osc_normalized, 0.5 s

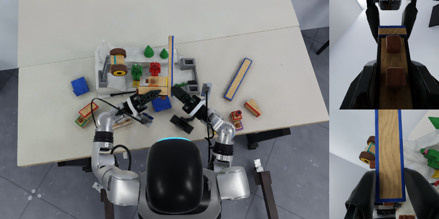R 314 -7 162, 66 72 18, 42 -16 -89, 31. L 309 42 151, 35 -88 31, 41 -15 -90, 31. Camera -32 36 1013, 31 -1 -95, -4 -100 0

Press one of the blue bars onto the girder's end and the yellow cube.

[-0.006, 0.010, -0.008, 0.000, 0.002, 0.000, 0.56, -0.005, -0.007, 0.004, -0.005, 0.001, -0.021, -0.12]
